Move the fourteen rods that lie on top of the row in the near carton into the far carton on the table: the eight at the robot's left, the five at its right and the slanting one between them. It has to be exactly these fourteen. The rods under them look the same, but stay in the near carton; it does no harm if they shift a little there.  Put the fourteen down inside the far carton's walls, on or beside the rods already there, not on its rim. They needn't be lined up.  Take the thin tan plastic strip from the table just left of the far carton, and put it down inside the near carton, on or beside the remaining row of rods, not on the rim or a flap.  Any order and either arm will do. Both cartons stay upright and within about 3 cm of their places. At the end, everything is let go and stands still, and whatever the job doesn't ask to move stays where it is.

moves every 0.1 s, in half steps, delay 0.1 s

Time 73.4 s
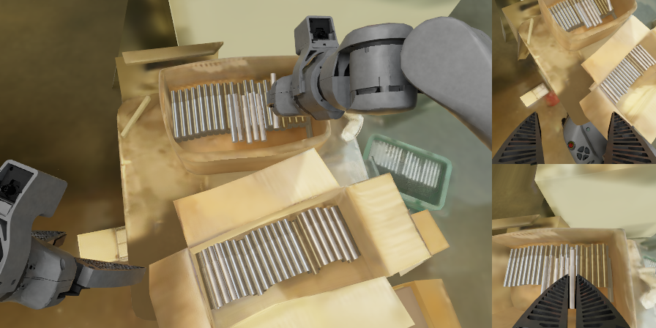C572 R521671335479591536597517515010e577577237 L458644263524596512591483462119e388547197 E500533

R490548497
R494522499500500500514
R498510498498500500509
Re490506499
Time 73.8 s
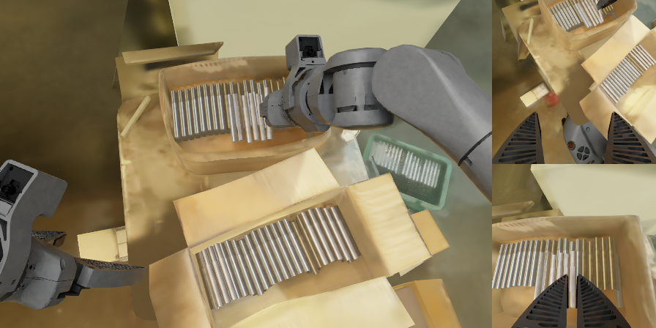C572 R520677335478591536597518514019e573580236 L458644263524596512591483462119e388547197 E500533

hold
R499506494
R500504496
R500504496
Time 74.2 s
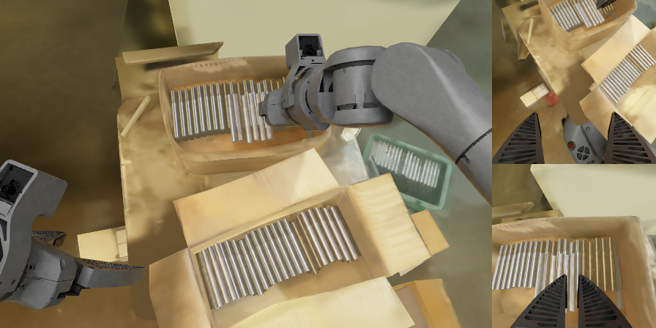C572 R520677335479591535597517514019e572580236 L458644263524596512591483462119e388547197 E500533

hold
hold
hold
hold
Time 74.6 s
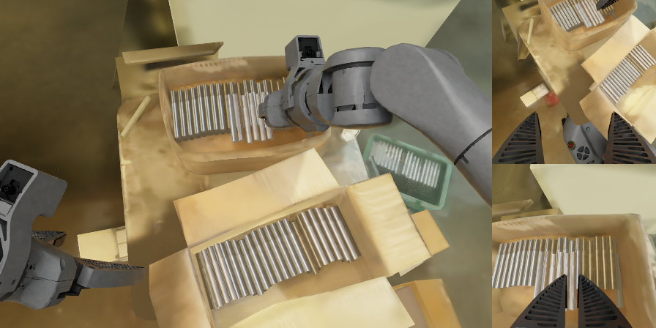C572 R520677335479591535597517515019e572580236 L458644263524596512591483462119e388547197 E500533

R502484496500498502500
R505470490498496502500
R509438473491494505500
R508408459485490511500
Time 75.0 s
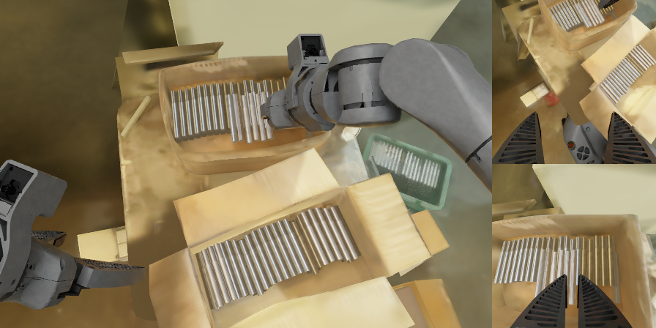C572 R521672331476592531597519517019e577578236 L458644263524596512591483462119e388547197 E500533

R504422420483486512500
R491444387483486512500
R489480364483486510500
R490498360483486510500e576526459
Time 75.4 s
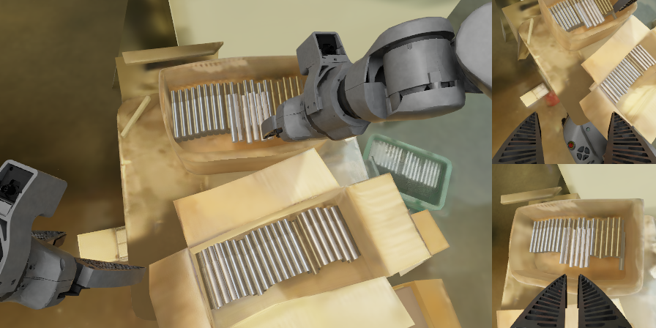C572 R518660310466593517593529524019e589575234 L458644263524596512591483462119e388547197 E500533

R486504358481486510500e567524456
R485510352481486510500
R484506354481486510500
R484506356481488510500
